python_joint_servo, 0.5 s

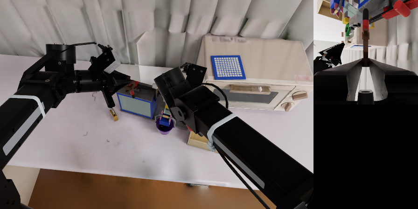R joints 34 100 79 -40 31 43, 398 -80 226, 62 -21 -76, 29 96 -2, 29. L joints -3 94 70 -21 52 42, 412 108 278, 41 -80 -45, 89 46 -1, 13. Camera 38 2 822, 48 3 -87, 6 -100 0
right.servo_j([0.593, 1.740, 1.372, -0.693, 0.550, 0.753])
right.gripper.move(0.029)
left.servo_j([-0.055, 1.641, 1.216, -0.375, 0.907, 0.727])
left.gripper.move(0.013)

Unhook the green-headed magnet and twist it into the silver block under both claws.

right.servo_j([0.570, 1.718, 1.219, -0.463, 0.535, 0.655])
right.gripper.move(0.028)
left.gripper.move(0.000)
